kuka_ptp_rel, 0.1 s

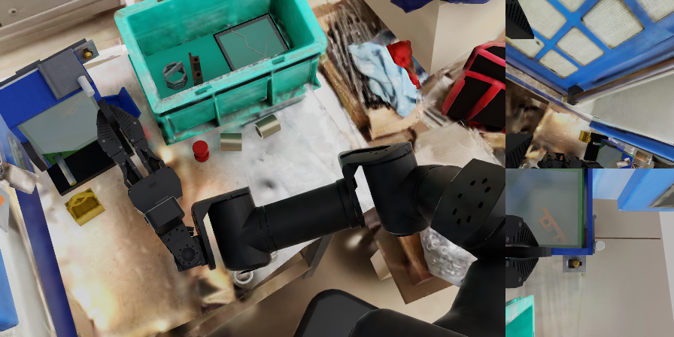R joints -21 -24 50 -81 -15 -19 -73, 573 -238 166, 86 -47 21, -48 -88 -1, 12. L joints 136 39 -171 -117 -164 69 47, 265 227 540, 56 -11 -82, -18 -98 1, 108. Camera 178 19 1032, 16 -31 -94, -88 -47 0

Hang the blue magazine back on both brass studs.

R: PTP_REL {A1 0.72, A2 0.78, A3 -1.27, A4 0.46, A5 0.96, A6 -0.11, A7 0.94}
R: GRIP(0.0)
